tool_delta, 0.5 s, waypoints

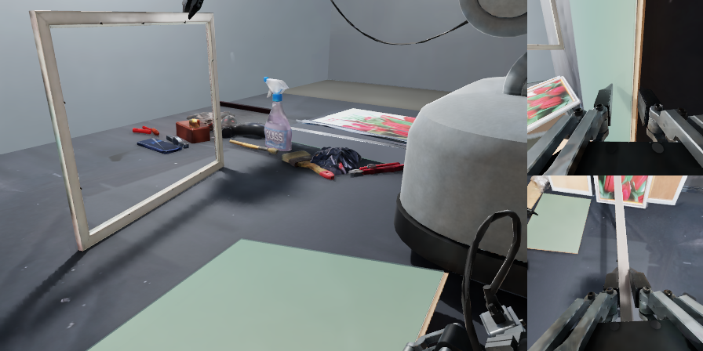R -166 1 992, -26 74 -62, -90 3 43, 14. L 104 332 302, -62 60 50, 52 79 -32, 26. Camera 383, 0 36 93, 100 0 0

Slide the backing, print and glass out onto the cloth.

R500500500500500500486 L490518513495477500516
